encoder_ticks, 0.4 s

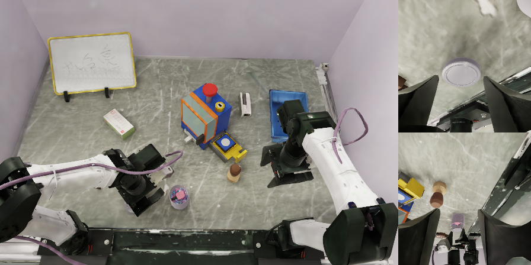R joints 9 71 61 -81 1 87, 171 -244 147, -2 -2 -100, -98 -21 2, 63. L joints -51 80 39 -41 -1 -1, 126 153 25, 10 -11 -99, -76 -65 -1, 76. Camera -175 -14 938, 52 -3 -86, 1 -100 4
2151,2860,2738,1125,2060,3043,63,1472,2955,2491,1577,2034,2041,76

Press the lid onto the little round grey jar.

2151,2860,2738,1125,2060,3043,64,1471,2963,2483,1599,2031,2039,77
